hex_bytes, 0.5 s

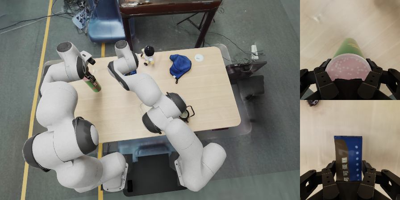R -159 1094 577, 0 100 0, 17 0 -99, 51. L -393 949 455, -1 100 0, 83 1 -55, 66. Camera 1175, 0 95 31, 100 0 0

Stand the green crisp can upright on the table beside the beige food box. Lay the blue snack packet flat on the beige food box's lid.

7FE7FE8008008008006788017FB802800800800B1F
